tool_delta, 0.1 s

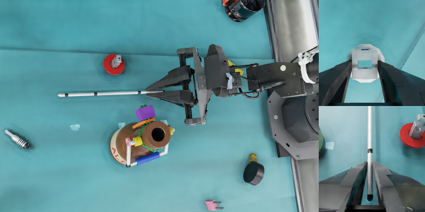R 247 656 196, -86 50 -9, -12 -4 99, 5. L -99 640 303, 42 87 28, 60 -3 -80, 28. Camera 696, 36 90 23, 93 -37 0

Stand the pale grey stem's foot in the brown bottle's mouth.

R500500500500500500495 L570541506491503519472
